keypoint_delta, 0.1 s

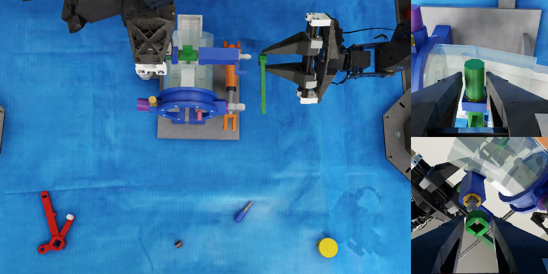R 126 658 280, -100 3 1, 1 68 -73, 19. L -61 646 284, 4 99 -13, 3 13 99, 15. Camera 809, 2 98 21, 100 -2 0

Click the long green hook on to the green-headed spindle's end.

R493499502500510487499483515 L500500500499498485500502515
